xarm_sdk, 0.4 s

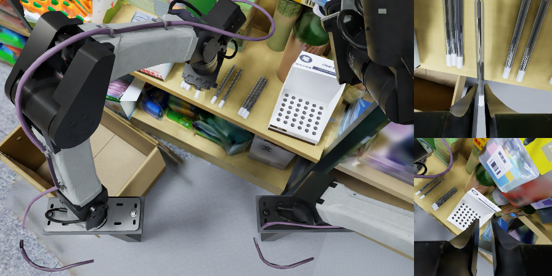R 177 -204 812, 90 0 -43, 17 -92 36, 15. L 302 -2 503, 40 -5 -91, -33 -94 -10, 7. Camera -116 -5 1154, 39 -2 -92, -1 -100 1
right.set_servo_cartesian([176.8, -204.2, 812.3, 140.3, -56.0, 44.9])
right.set_gripper_position(146)
left.set_servo_cartesian([302.0, -2.1, 503.4, -174.0, -23.1, -21.9])
left.set_gripper_position(70)

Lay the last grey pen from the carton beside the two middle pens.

right.set_servo_cartesian([176.7, -204.2, 812.6, 140.4, -56.0, 44.8])
right.set_gripper_position(143)
left.set_servo_cartesian([318.4, -31.2, 496.5, -175.4, -23.2, -30.3])
left.set_gripper_position(0)
